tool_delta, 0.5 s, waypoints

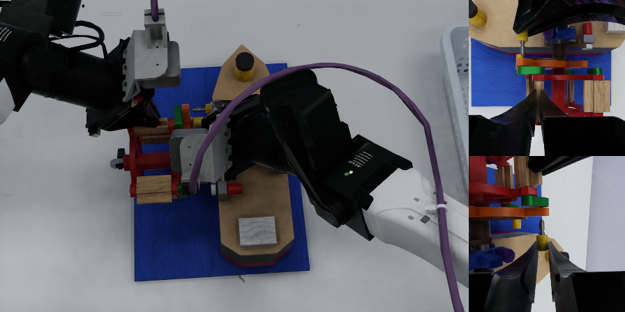R -16 697 339, -75 48 45, -5 -73 68, 12. L -94 675 321, 77 64 5, 7 0 -100, 5. Camera 860, 1 93 37, 100 -1 0

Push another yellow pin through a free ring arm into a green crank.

R503504504498500499488 L500500500500500500495
